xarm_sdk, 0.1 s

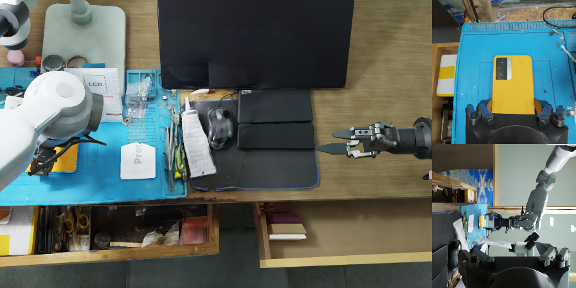R 356 -121 188, 1 100 -7, -3 7 100, 88. L 389 420 15, 1 37 -93, 100 -4 0, 74. Camera 143 189 846, 30 -15 -94, -5 -99 14
right.set_servo_cartesian([356.4, -121.1, 187.5, 93.8, 1.7, 179.4])
right.set_gripper_position(841)
left.set_servo_cartesian([389.3, 420.4, 15.4, 180.0, -22.0, 87.9])
left.set_gripper_position(704)

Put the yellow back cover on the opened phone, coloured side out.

right.set_servo_cartesian([356.4, -121.1, 187.5, 93.9, 1.7, 179.5])
right.set_gripper_position(849)
left.set_servo_cartesian([389.3, 421.7, 19.1, 180.0, -22.0, 87.9])
left.set_gripper_position(834)
